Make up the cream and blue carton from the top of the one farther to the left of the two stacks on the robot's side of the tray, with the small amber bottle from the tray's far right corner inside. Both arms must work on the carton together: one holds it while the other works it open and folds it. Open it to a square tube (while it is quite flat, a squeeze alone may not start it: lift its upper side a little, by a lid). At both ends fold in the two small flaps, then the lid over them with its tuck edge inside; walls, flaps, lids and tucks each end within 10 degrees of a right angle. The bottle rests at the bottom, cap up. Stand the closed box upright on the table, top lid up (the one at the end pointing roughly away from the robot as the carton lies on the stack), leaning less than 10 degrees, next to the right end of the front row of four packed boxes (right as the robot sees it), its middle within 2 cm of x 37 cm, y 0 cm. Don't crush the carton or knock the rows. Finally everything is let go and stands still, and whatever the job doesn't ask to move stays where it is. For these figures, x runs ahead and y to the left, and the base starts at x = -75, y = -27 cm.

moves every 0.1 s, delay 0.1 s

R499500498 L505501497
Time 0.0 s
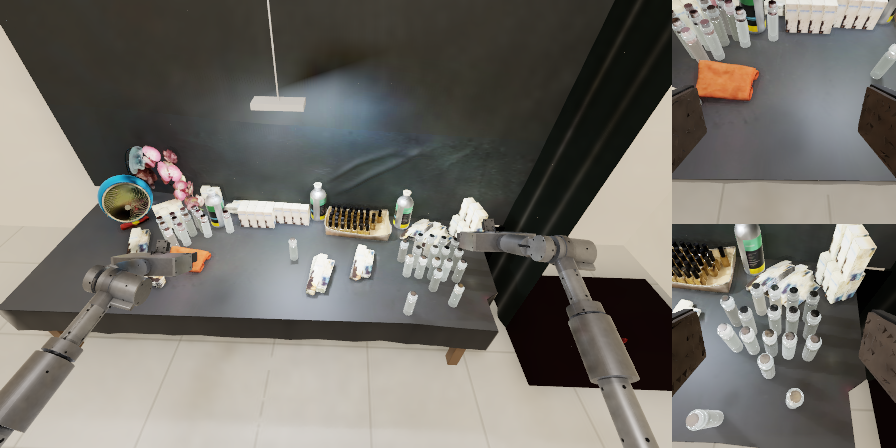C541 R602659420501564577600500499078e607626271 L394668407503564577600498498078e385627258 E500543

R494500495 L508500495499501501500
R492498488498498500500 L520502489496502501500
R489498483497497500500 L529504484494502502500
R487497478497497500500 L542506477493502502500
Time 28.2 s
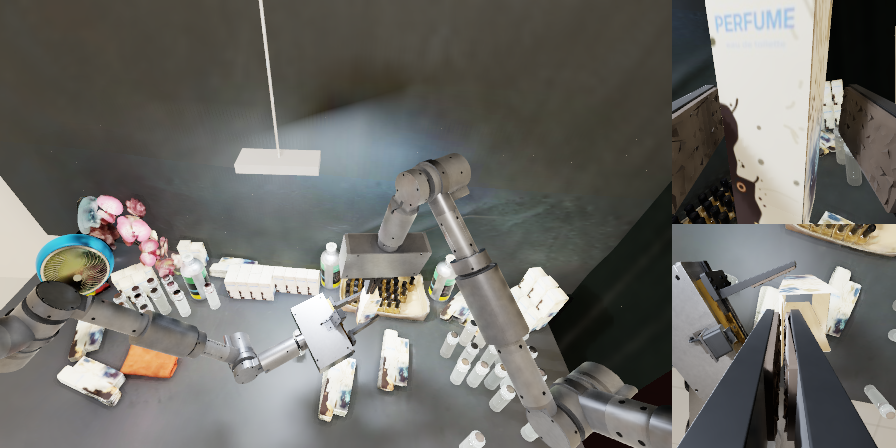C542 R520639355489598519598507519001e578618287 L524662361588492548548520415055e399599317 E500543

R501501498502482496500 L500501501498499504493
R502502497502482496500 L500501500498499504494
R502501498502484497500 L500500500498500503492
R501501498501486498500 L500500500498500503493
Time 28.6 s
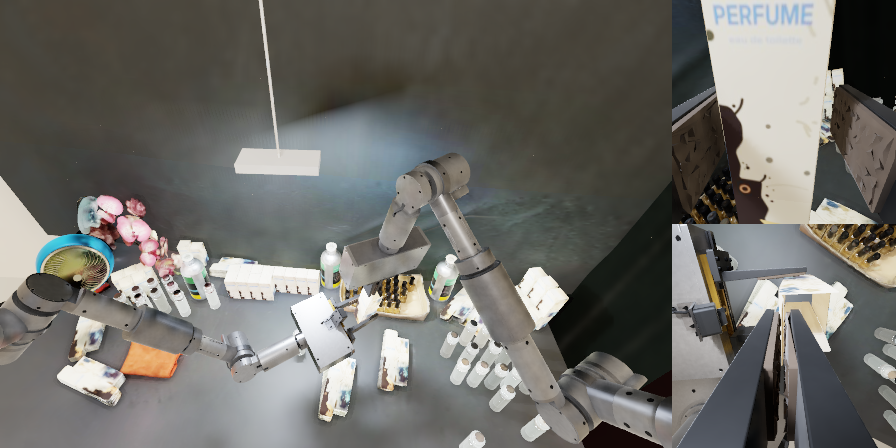C542 R520640354489598519590501544001e581618289 L524662361587498549548520415045e396597318 E500543

R501501499501493499500 L500501500499499502492
L500501500499500501492
L500500499500500500492
L500500500500500500494
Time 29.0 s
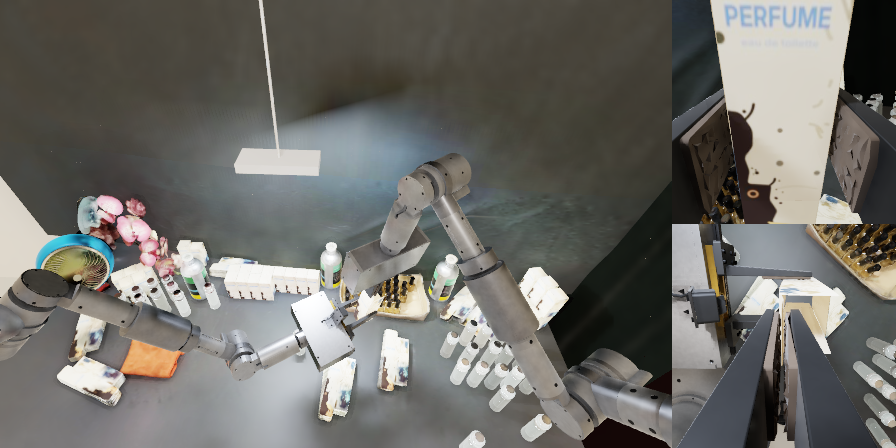C542 R520640353489598519587500550001e583618290 L524662361587500549548520415037e395597319 E500543

L500501500500500500495
L500500500500500500495
L500501500500500500506
hold
hold
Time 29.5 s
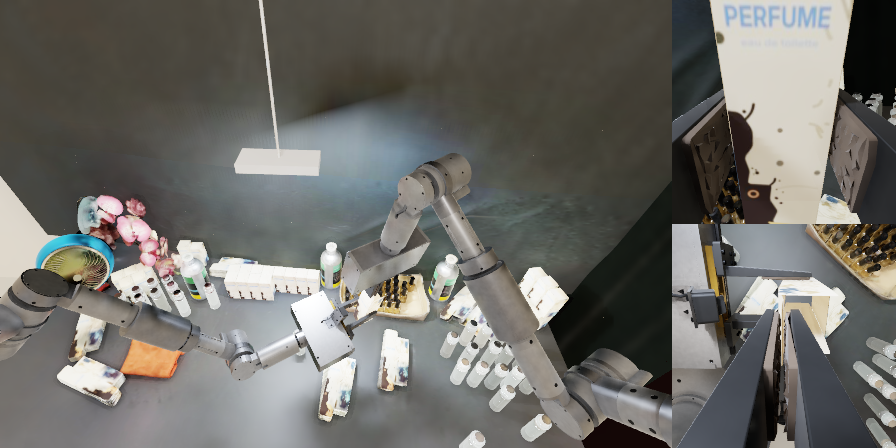C542 R520640353489598519587500550001e583618290 L524662361587500549548521415037e395597319 E500543

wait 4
R497501499499499502500
R495501497497498505500
R493502496494496511500
R492503496491496515500
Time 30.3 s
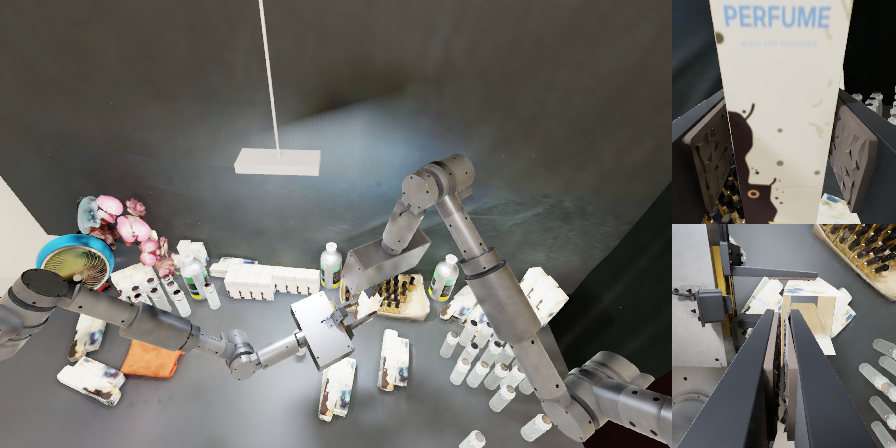C542 R519640353483597516586506551001e583619289 L523662361587500549548521415037e395597319 E500543

R492504496490496516500
R492506495490496516500
R493507496490496516500
R494508497490496516500
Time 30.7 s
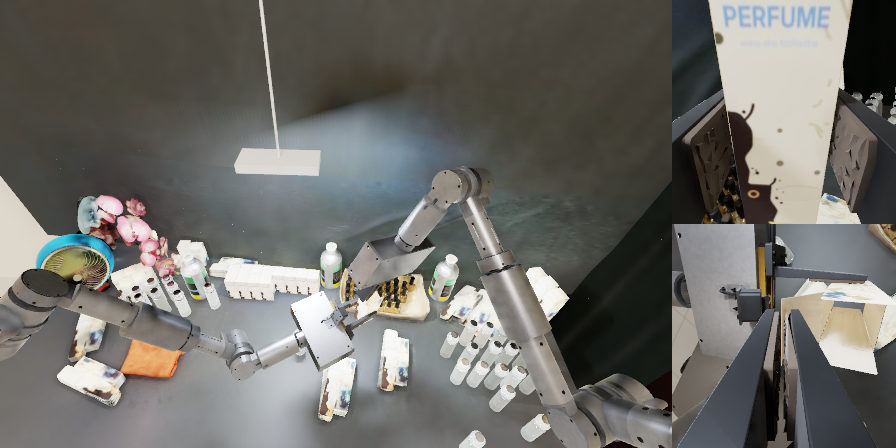C542 R516641351460592501578533554001e584620286 L523662361587500549548521415037e395597319 E500543

R496507499492496514500
R497507499493497511500
R498505499495498507500
R498503500497499505500
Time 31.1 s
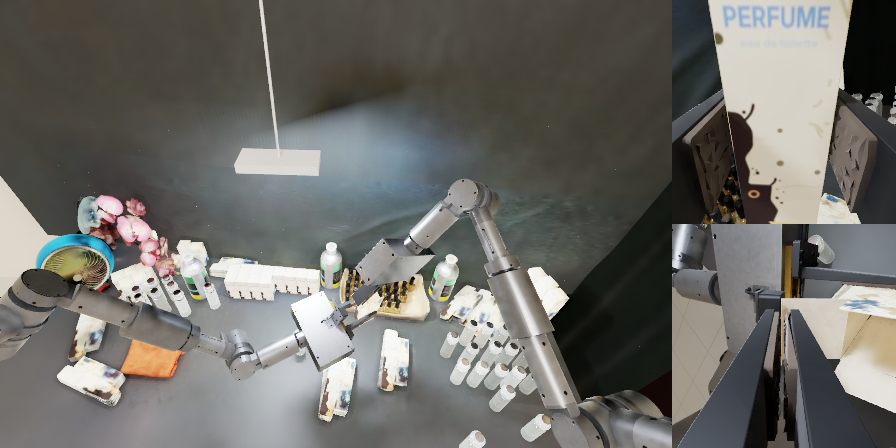C542 R514644351444582489567553553001e585621284 L524662361587500549548521415036e395597319 E500543

R499502500
hold
R500501500500500500517
R500500500500500500517
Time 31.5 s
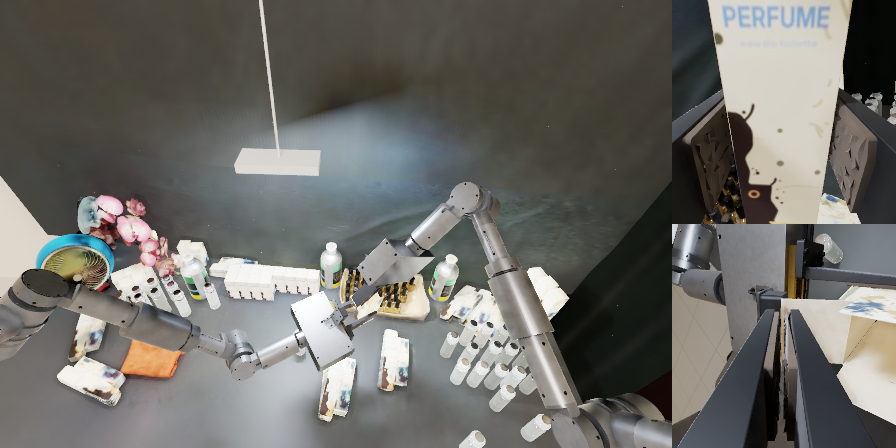C542 R514644350442580487565556552011e585621283 L524662361587500549548520415036e395597319 E500543

R500500500500500500507
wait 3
R501499500
R503497501
R505495501503501500500
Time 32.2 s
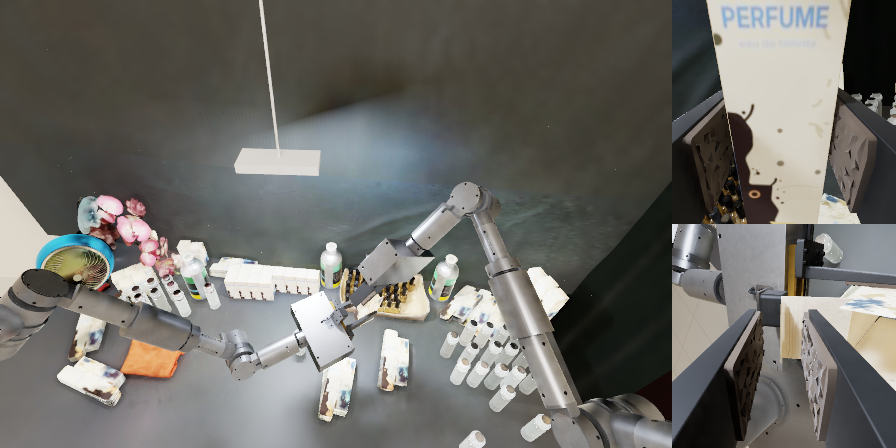C542 R514644350442580487565556552018e585622282 L524662361587500549548520415036e395597319 E500543

R505494501505502500500
R512494499510504499500 L502500500494500497500
R517493497514506499500 L503500501488500493500
R521497492516507499500 L502500500478498489500
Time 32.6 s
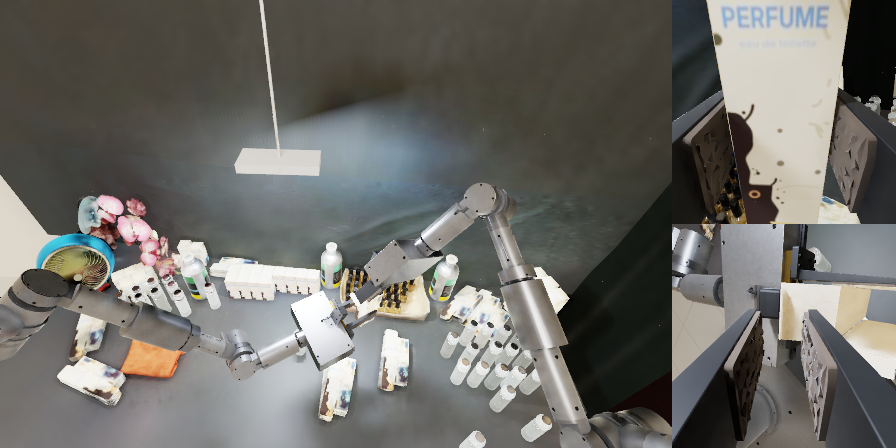C542 R517640350442581498567549555018e587623278 L524662361587500549549513414036e395597319 E500543

R513501494510504499500 L501500499485498493500
R504503497 L500500500496499498500e494507494
Le496506495
hold
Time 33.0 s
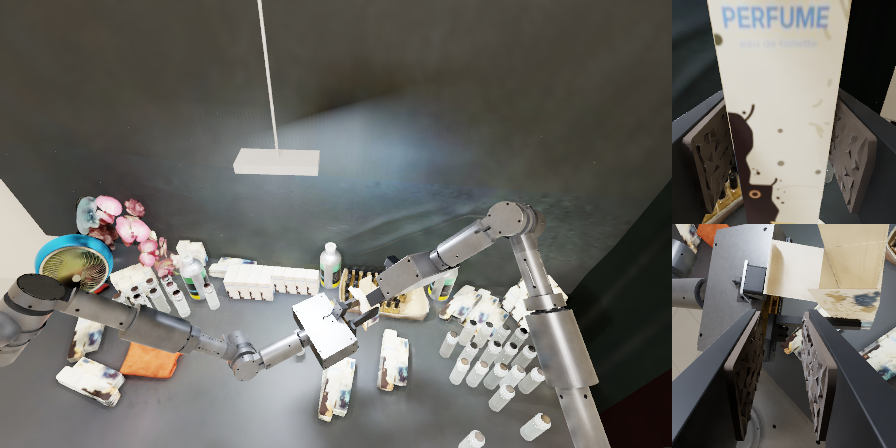C542 R522640349443581511571542557018e591627269 L524661362586501551551495414036e394598318 E500543

hold
hold
hold
hold
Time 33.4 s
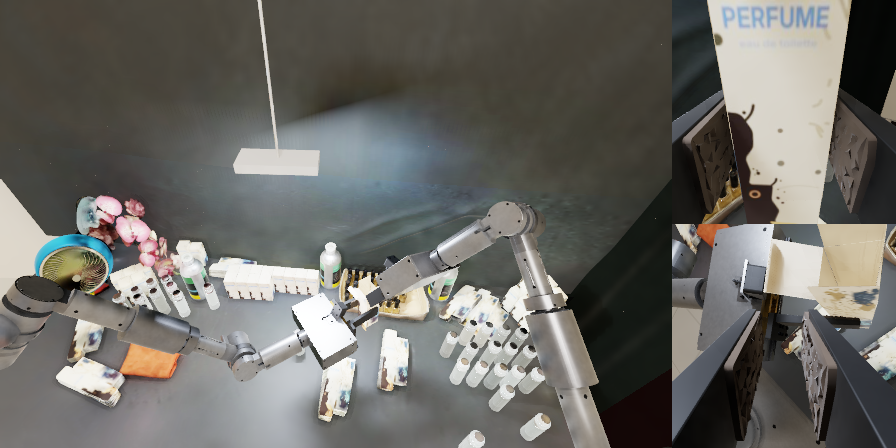C542 R522640349443581511571542557018e591627269 L524662362586501551551495414036e393598317 E500543

R502499500501501500500
R503497500502501500500
R506494498505502500500 L500501499505501502500
R509491497507503500500 L500501499510502504500
R513492494508504500500 L500500500520502510500
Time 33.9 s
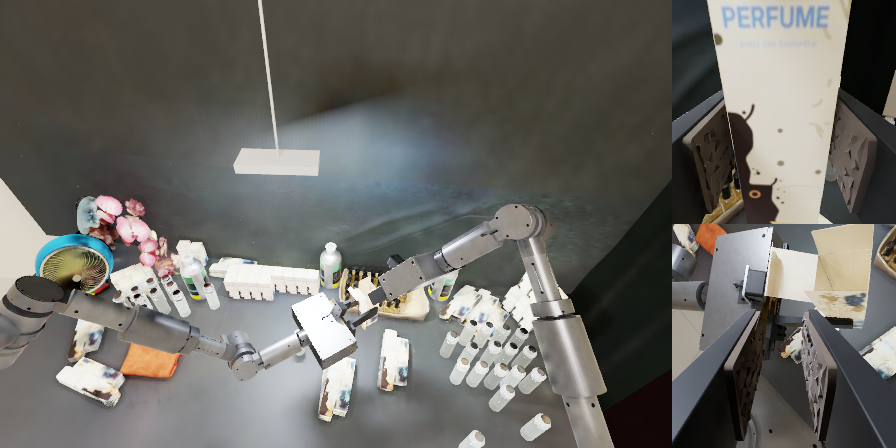C542 R523638348443581516572539558018e592627265 L524662362586500551551500414036e393598317 E500543

R516492493510505500500 L500500500528501516500
R517497490510505500500 L500500501538500522500
R517502488510504499500 L500501501545500526500
R516507487510504499500 L500501500547500527500
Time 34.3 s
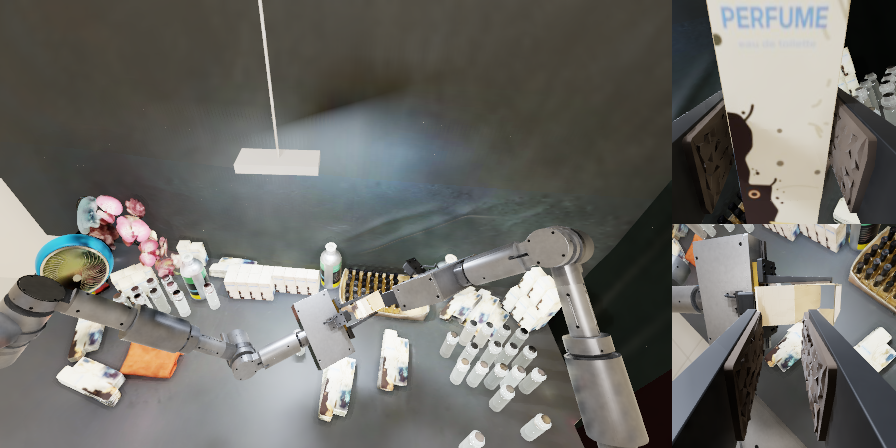C542 R530635345445577532576530558018e596629252 L524662361587500549542554427036e394598318 E500543

R515510487509505500500 L500500500548500527500
R513513488509505500500 L500500500548500527500
R512515488510505499500 L500501500548500528500
R510517489509504499500 L500501500548500528500
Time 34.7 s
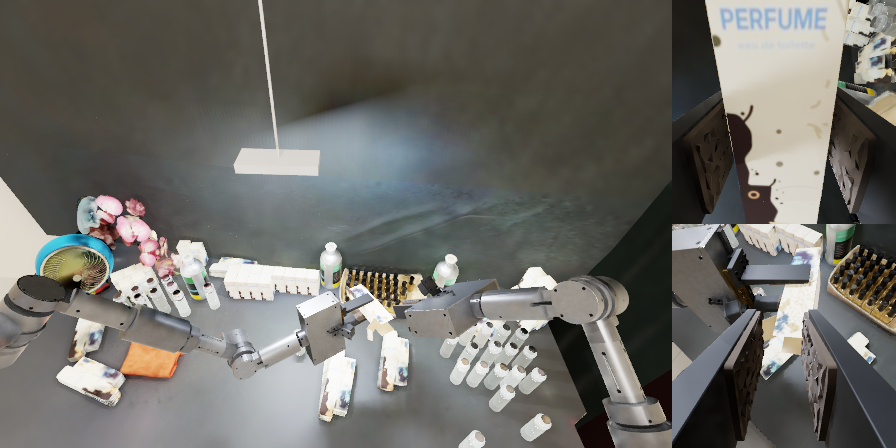C542 R536639340449571549580519556018e602627229 L524662361587500549502600498036e394598317 E500543

R509518490509504499500 L500500501548500527500
R507518493508504500500 L500500500548500527500e497505495
R505518495507504500500 L500501500548500528500e496506495
R502516498507503500500 L499502499548499528500
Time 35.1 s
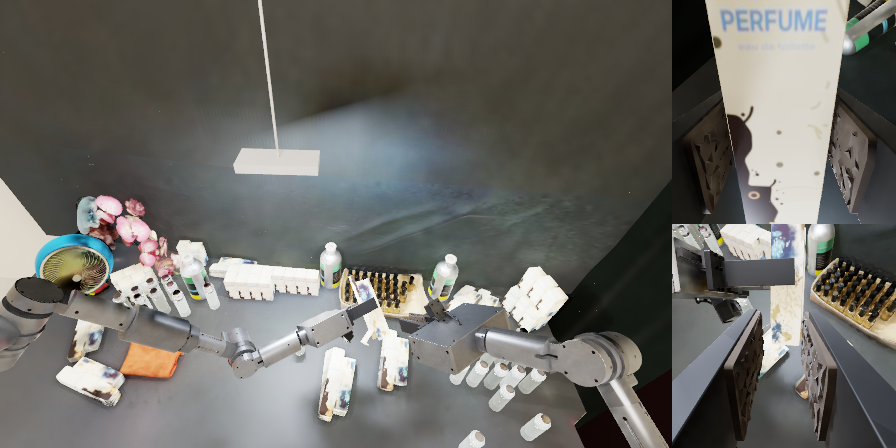C542 R538645338452564560583512554018e607621211 L525662361587500549464567565036e393599317 E500543

R500514499506503499500 L500501500548500527500
R500511501505503499500 L500501500548500527500
R499510503504502500500 L500500500549500528500
R498508503503501500500 L500500500548500528500
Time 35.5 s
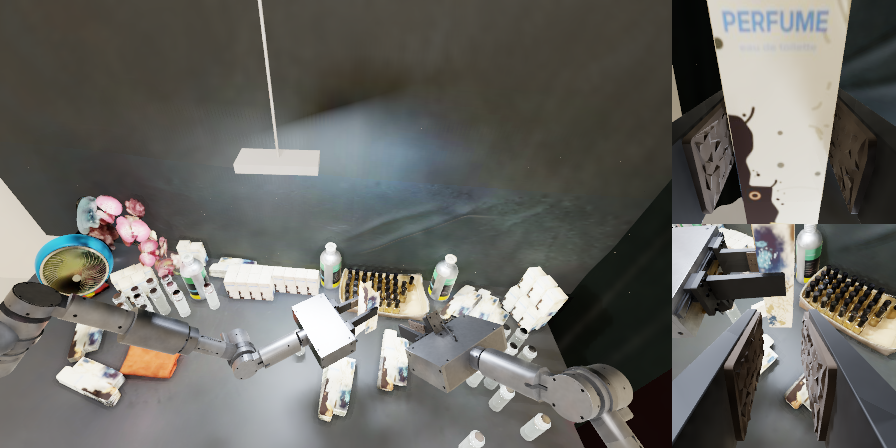C542 R538650338455560566585507552018e608618205 L524662362587499549451498587036e393600316 E500543

R498506503503501500500 L500501501546500527500
R498504503503501500500 L500501500539500522500
R499503502 L500500500532500518500
R499502501501501500500 L500500500521500512500
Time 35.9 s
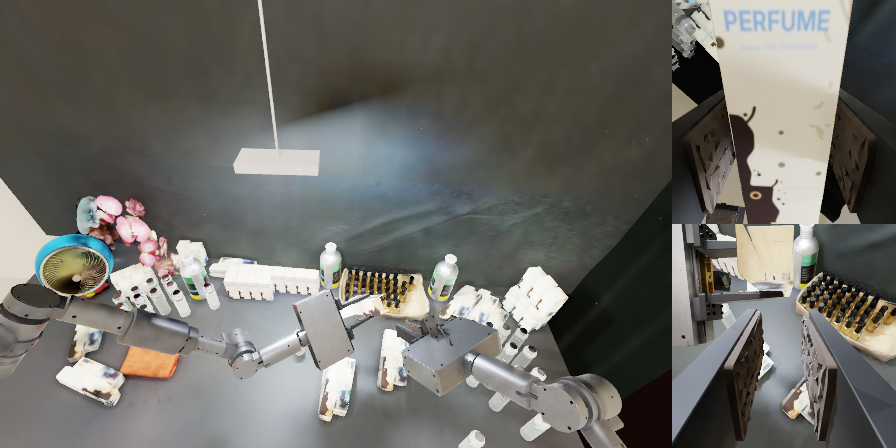C542 R538652340456557570586505551018e608617204 L524662362587500549467426558036e392600315 E500543

R499502501 L500501500512500507500
L500501500506500503500
hold
hold
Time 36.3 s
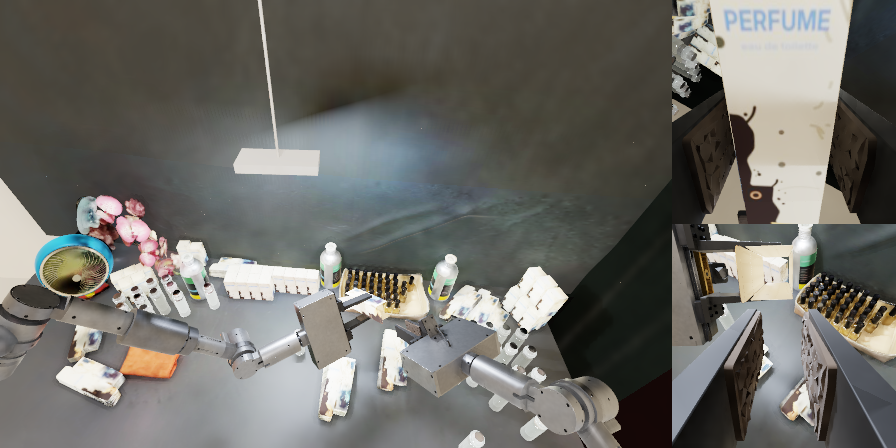C542 R537652340456556570586504550018e606618204 L524662362587500549471418550036e392600315 E500543

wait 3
R491496503500499500500
R481490505500498499500
R477492508500497499500
R477497511
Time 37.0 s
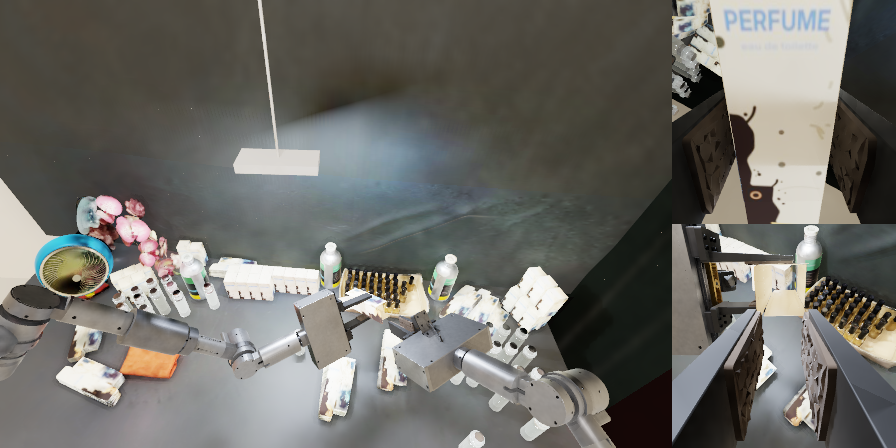C542 R531650342455557569585503552018e603619207 L524662362587500549471418550036e392601315 E500543

R485501509500499500495
R493503507500499500495
R496505506500499500494
R496504505
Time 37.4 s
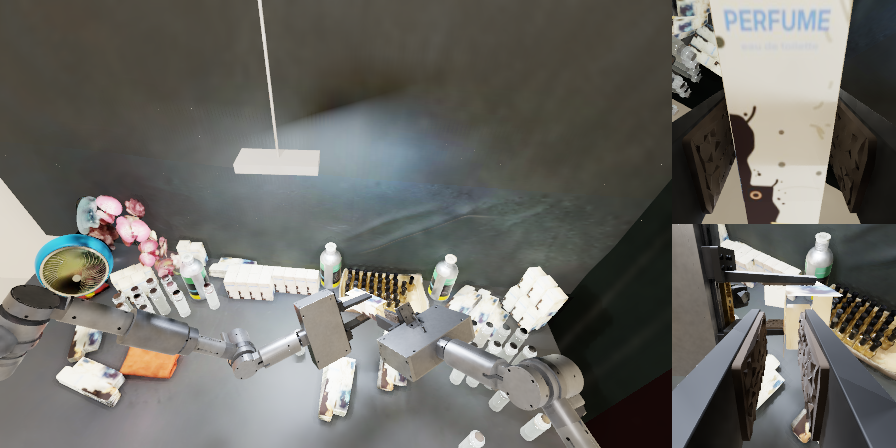C542 R527651345454557568584503554012e599622211 L524662362587500549471418550036e392601315 E500543

R498503503500500500495
R500501501500500500495
R500500500500500500495
hold
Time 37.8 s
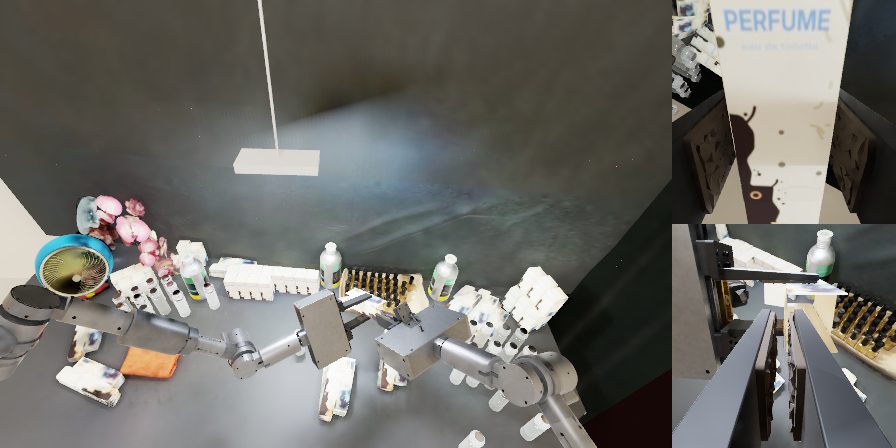C542 R526652345454557568584504553001e600622212 L524662362587499549471418550036e392601315 E500543

hold
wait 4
R498501499499497502500
R496501498498494504500
R495501498496489507500
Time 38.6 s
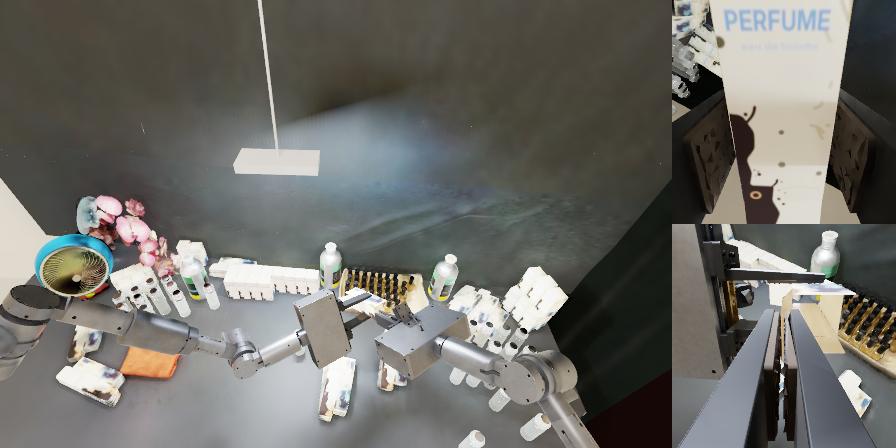C542 R525651345451556566583506556001e603623215 L524662362587499549471418549036e392601315 E500543

R493501498495485509500
R493502500494484510500
R492502500494484510500
R492503501494484510500
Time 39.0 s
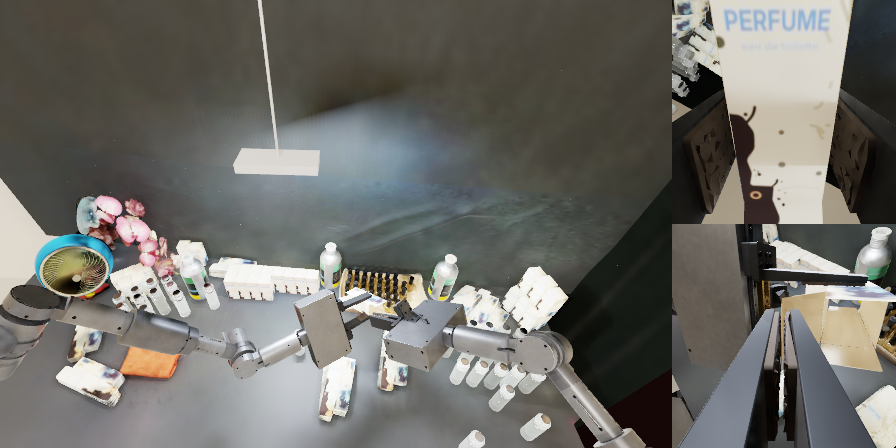C542 R522652344429552547564523573001e620625231 L524662362587499549471418550036e392601315 E500543

R493503502494484510500
R494503503495487508500
R495502503496490507500
R496501502497493505500
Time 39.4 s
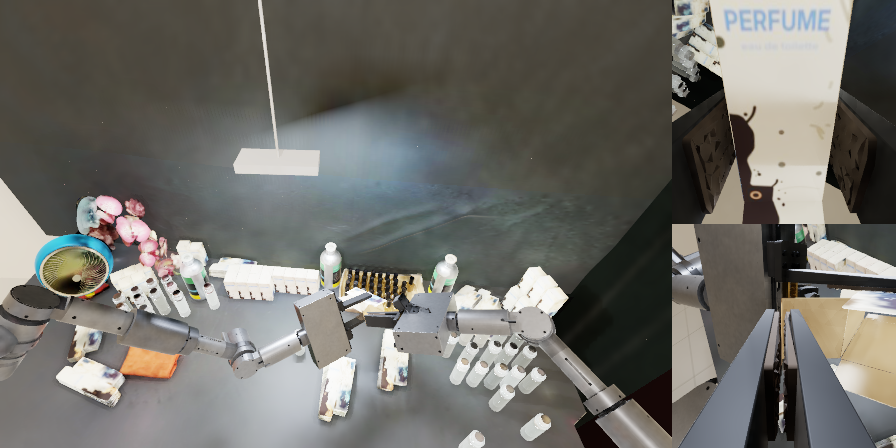C542 R519653345415545528545534582001e627626244 L524662362587499549471418549036e392601315 E500543

R497500502498496503500
hold
hold
R500501500499500500518
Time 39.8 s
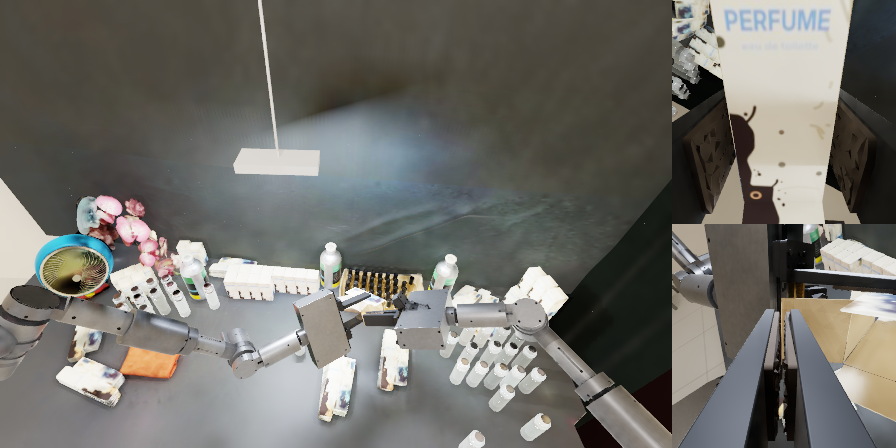C542 R519654346413544524541536583001e627626248 L524662362587499549471418549036e392601315 E500543

R500501500499500500518
R500500500499500501507
hold
hold
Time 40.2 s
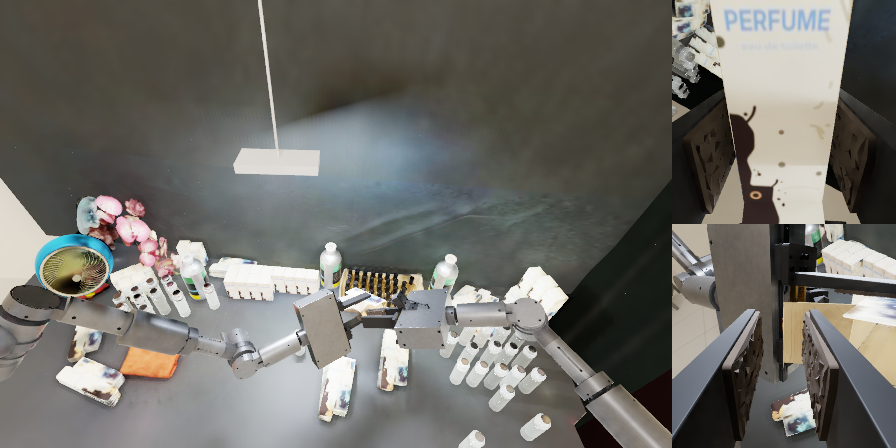C542 R519653346413543524541536584019e627626247 L524662362587499549471418550036e392601315 E500543

hold
R502500499
R504499498
R506498499501503498500
R507498500502506496500
R510498499504510494495
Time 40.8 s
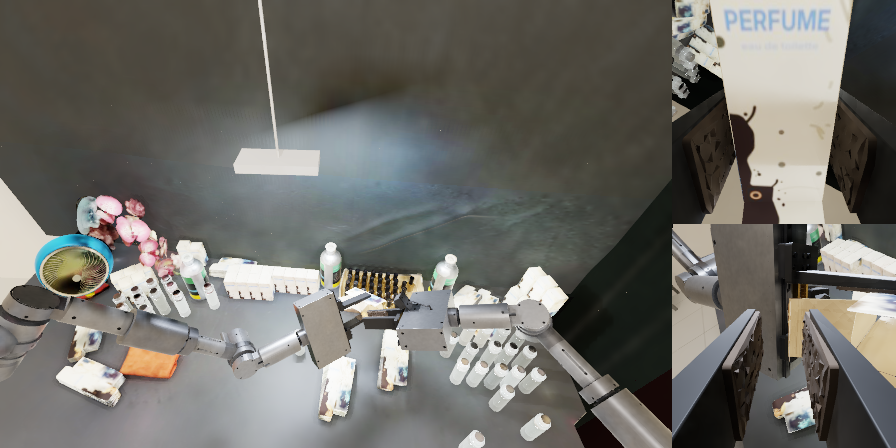C542 R520652345415545527545535582019e628625243 L524662362587499549471418550036e392601315 E500543

R514498498505514492495
R515501497505515490493
R515503496506515490494
R515504497506515491500
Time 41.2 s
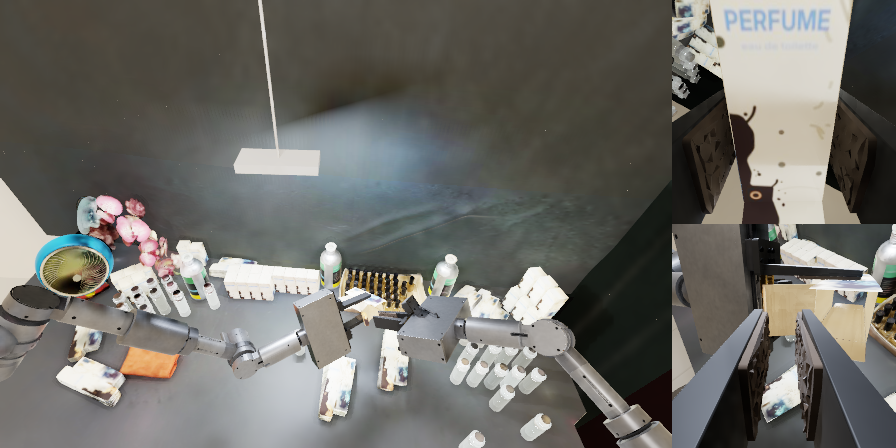C542 R527652344430553548566521572010e625624231 L524662362587499549471418550036e392601315 E500543

R514507497505515491500
R511508498504513492500
R509507498504511494500
R507507499503509495500
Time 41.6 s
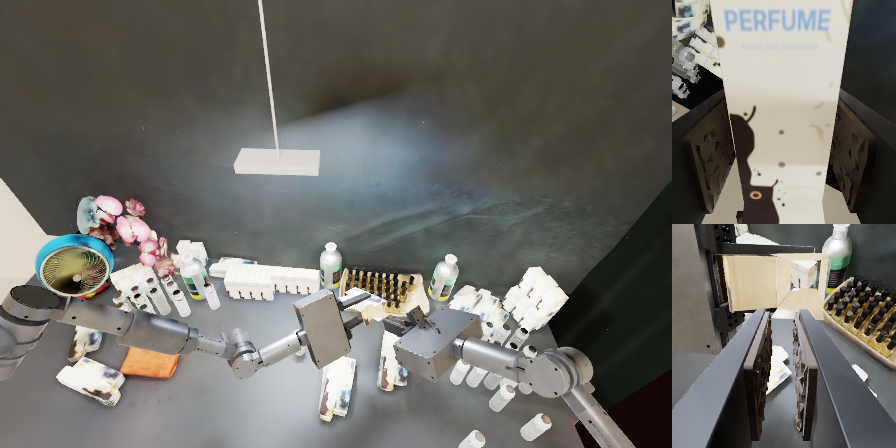C542 R532655344447556564580508559010e615622216 L524662362587499549471418550036e392601315 E500543

R505506499502507496500
R503504499501505497495
R502504499501504498495
R501503500
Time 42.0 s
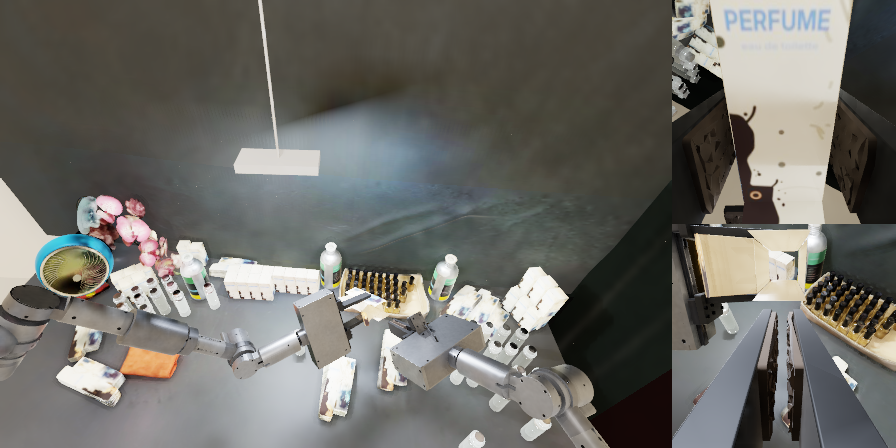C542 R534657344456557569585502552001e607621209 L524662362587499549471418550036e392601315 E500543

hold
hold
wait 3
R496508504
R492515508
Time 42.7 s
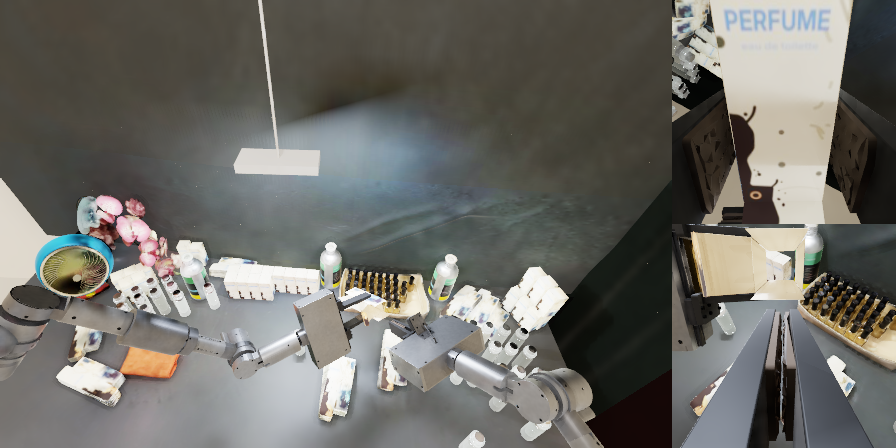C542 R533658344456557570586502552000e605621209 L524662362587499549471418550036e392601315 E500543

R492513510
R492508510
R493499511
R493493511
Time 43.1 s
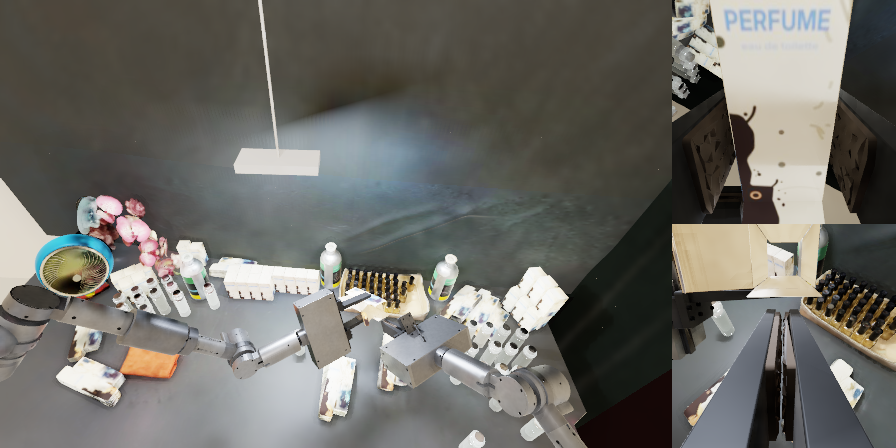C542 R530662347456557569585502552000e603622213 L524662362587499549471418550036e392601315 E500543

R493492511
R493494511
R494496509
R496498507
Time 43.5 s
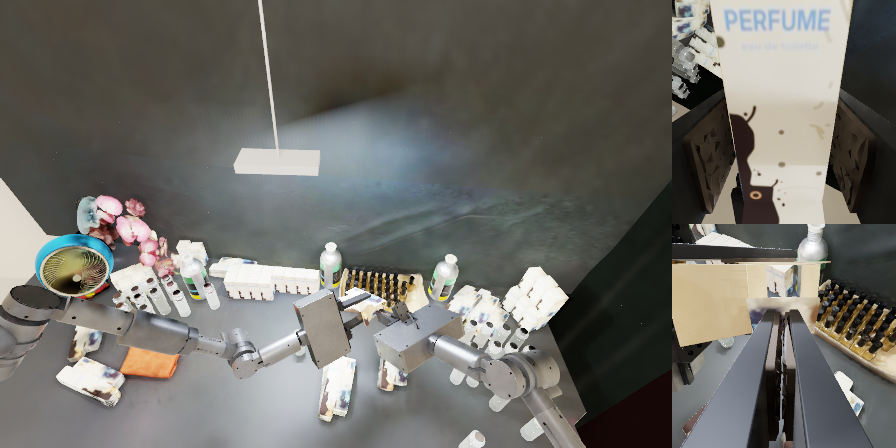C542 R527659352456557570585502552000e600624217 L524662362587499549471418550036e392601315 E500543

R501495500
R505491493
R507486490
R507483489
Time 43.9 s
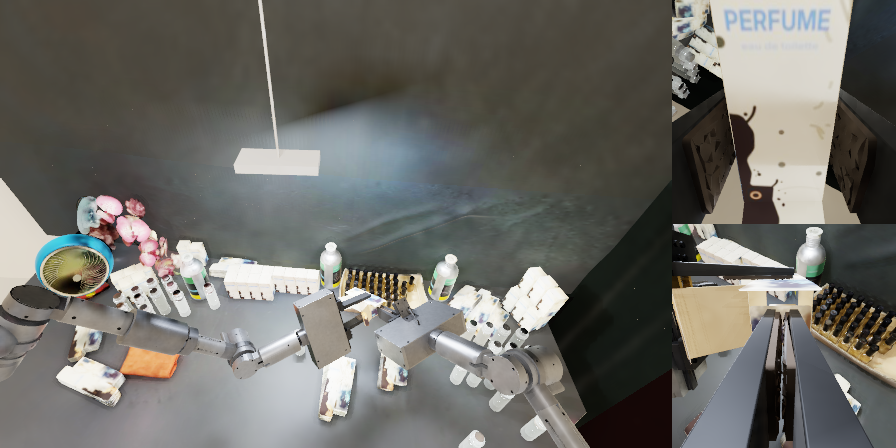C542 R529655351456557570586502552000e599624217 L524662362587499549471418550036e392601315 E500543

R502480498
R496479507
R493482513
R491486514
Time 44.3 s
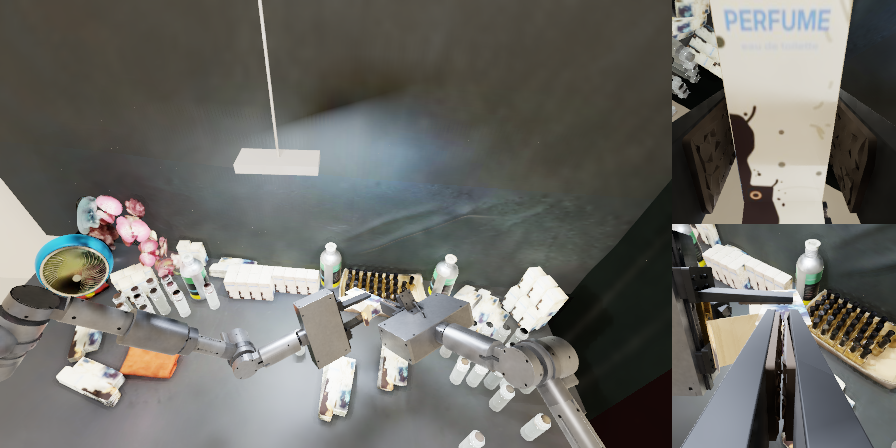C542 R528646352456557570585502552000e597624218 L524662362587499549471418550036e392601315 E500543

R491498513
R492509512
R497514505
R501514498
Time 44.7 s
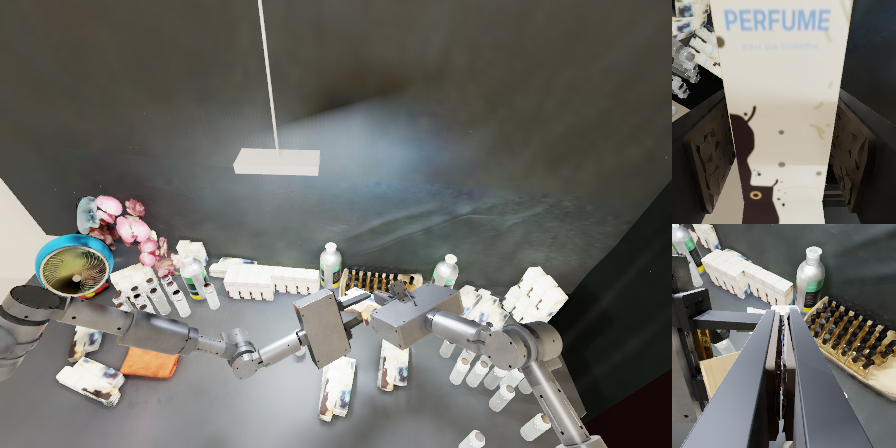C542 R525648357456557570586502552000e595626222 L524662362587499549471418550036e392601315 E500543

R502515497
R501516498
R500512499
R500508500
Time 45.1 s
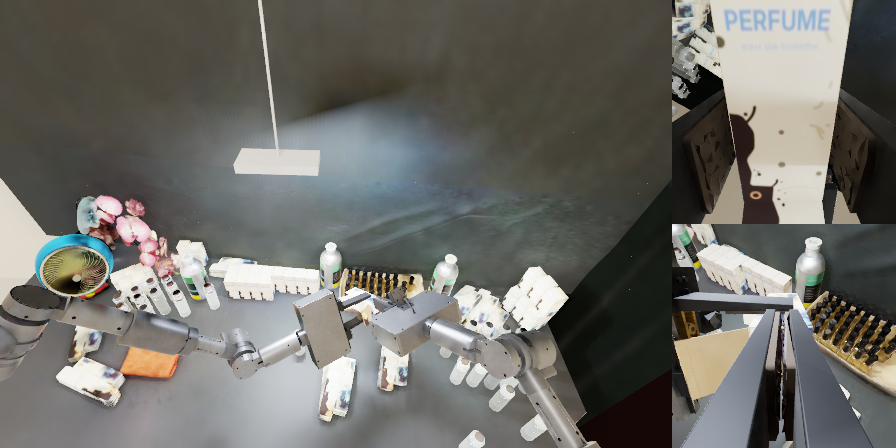C542 R526654356456557570586503551000e597625221 L524662362587499549471418550036e392601315 E500543

R503501495
R505495488
R502493480
R497493476
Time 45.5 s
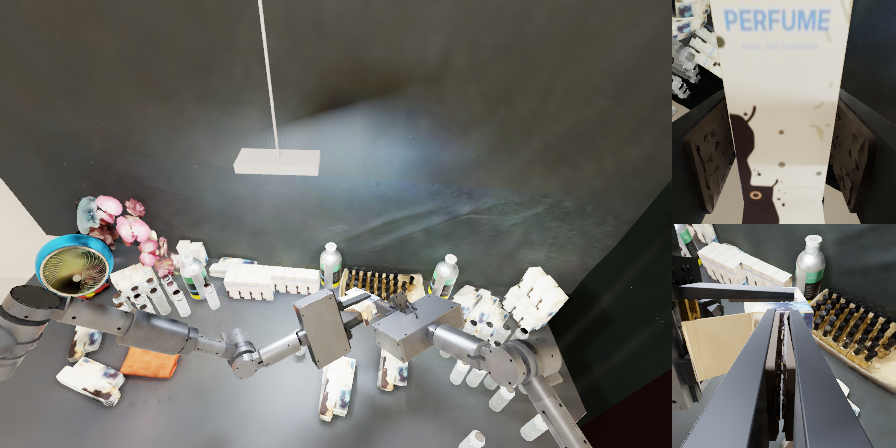C542 R526652351456556570586503552000e597624217 L524662362587499549471418550036e392601315 E500543

R489497476
R482499479
R478501484
R477502488
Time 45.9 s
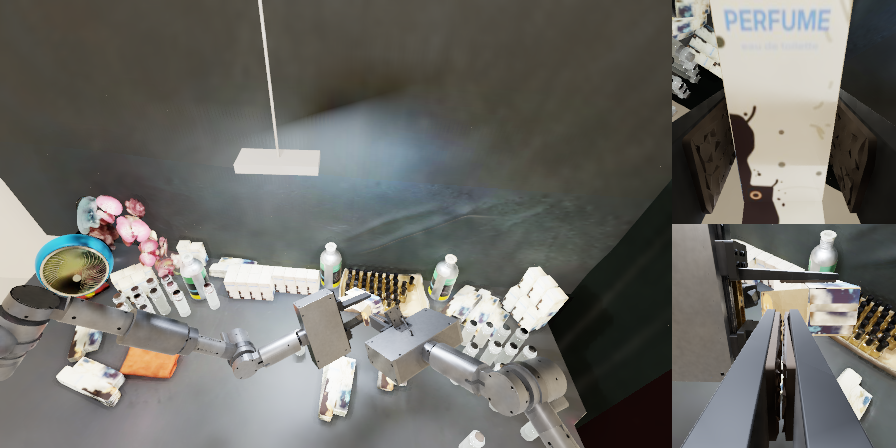C542 R521651343456557570585502552000e595621210 L524662362587499549471418550036e392601315 E500543

R482506498
R488509507
R493510511e502509518
R495509512e505510520
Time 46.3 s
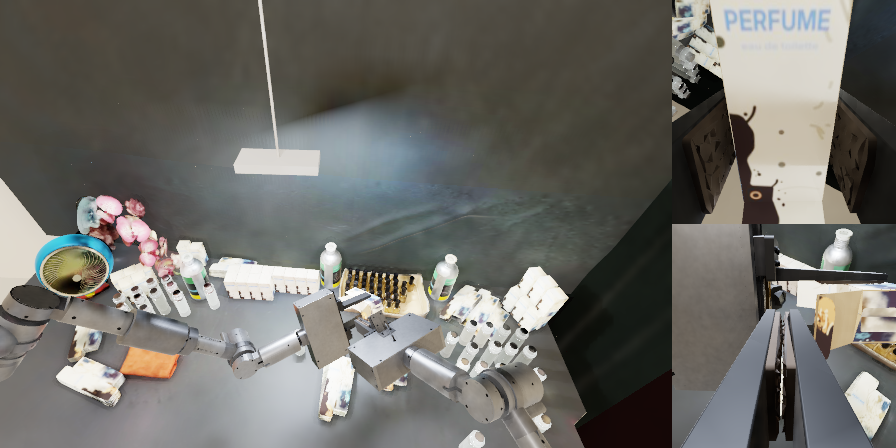C542 R514654343456557569585503552000e591621210 L524662362587499549471418550036e392601315 E500543

R506502508
R515496503
R518496502
R518497503
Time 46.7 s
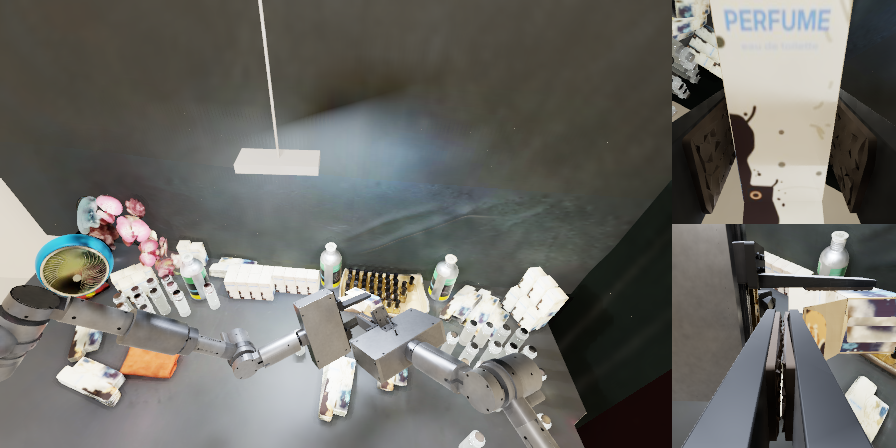C542 R518654346456556570586503552000e596623214 L524662362587499549471418550036e392601315 E500543

R516499505
R514500507
R511502509
R509503510
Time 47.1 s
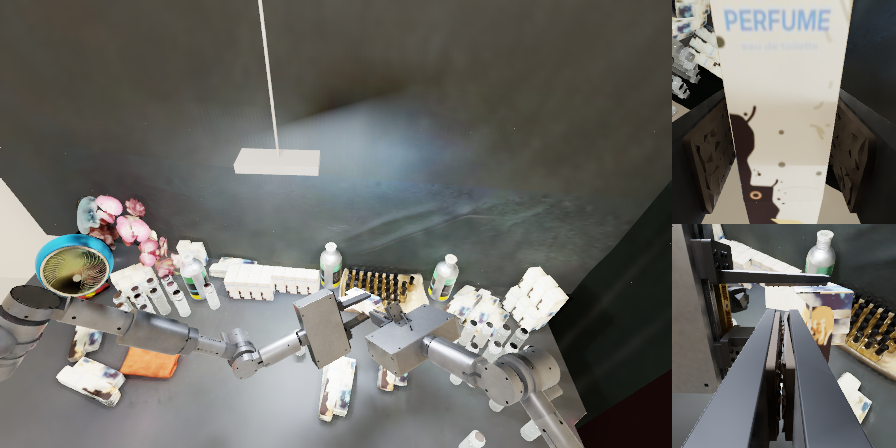C542 R524653349456556570586503552000e600624216 L524662362587499549471418550036e392601315 E500543

R506504510
R504505509
R502505508
R502505507
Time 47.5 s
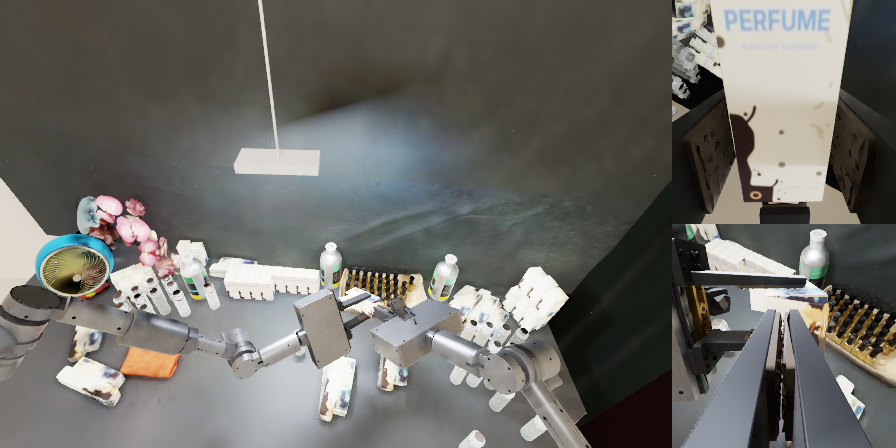C542 R526655352456557570586503552000e602625220 L524662362587499549471418550036e392601315 E500543

R503504507
R504503508
R505503508
R505503507
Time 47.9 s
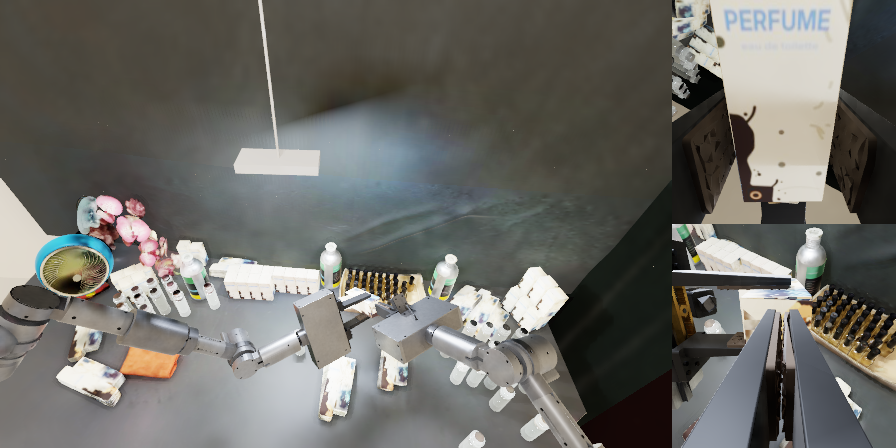C542 R527657355456557570586503552000e603626222 L524662362587499549471418550036e392601315 E500543

R502503505
R499502503
R499501501
hold
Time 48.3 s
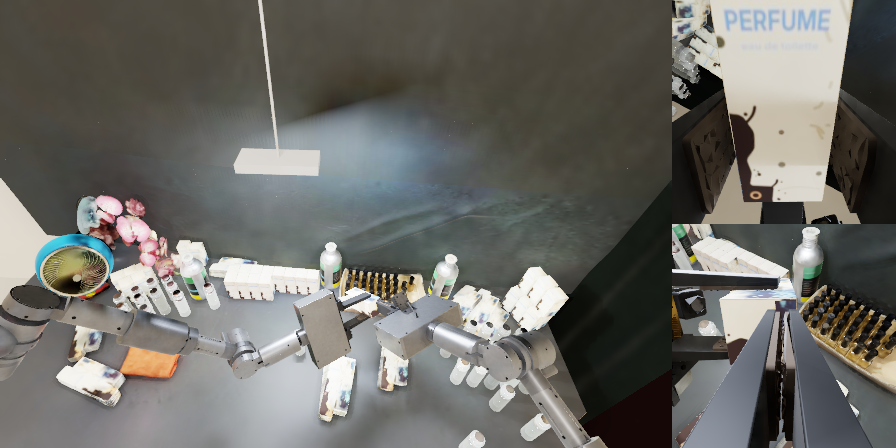C542 R528657357456557570585503552000e604626224 L524662362587499549471418550036e392601315 E500543

R506498496
R512495492
R519498491
R524502492
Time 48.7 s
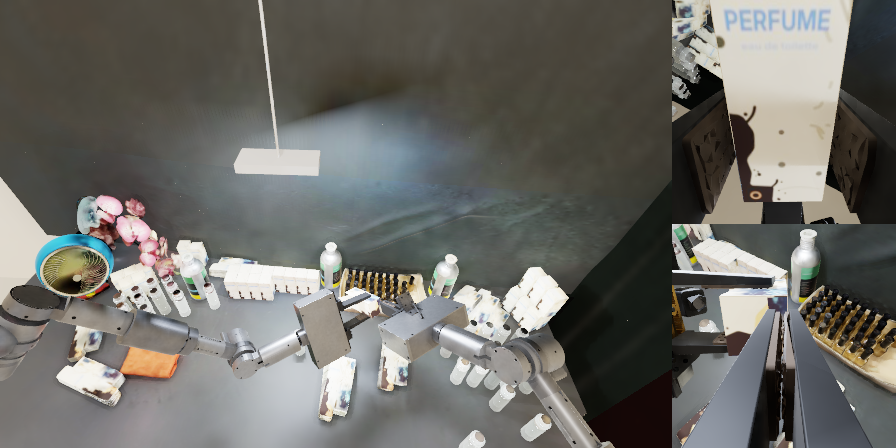C542 R531656355456556570585503552000e607625222 L524662362587499549471418550036e392601315 E500543

R524504494
R520505496
R511504498
R503502500
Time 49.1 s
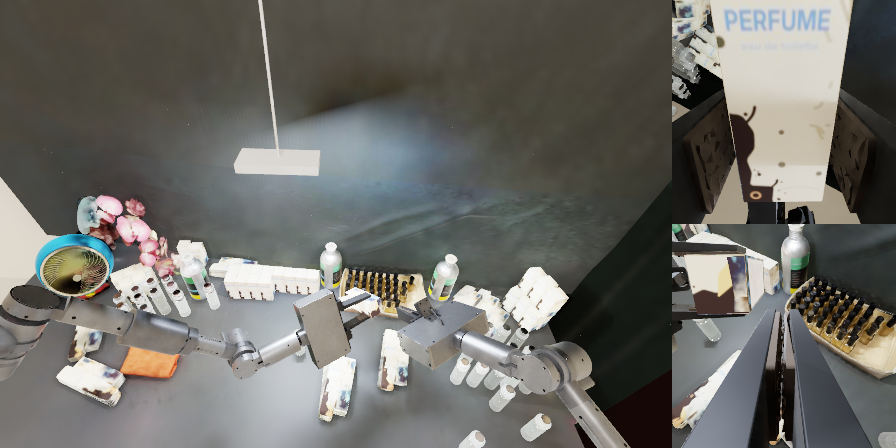C542 R540658352456557570585502552000e614624219 L524662362587499549471418550036e392601315 E500543

hold
hold
R507502508499502499506
R515503517499505499506
R525510534499510499507 L500500500495500498500
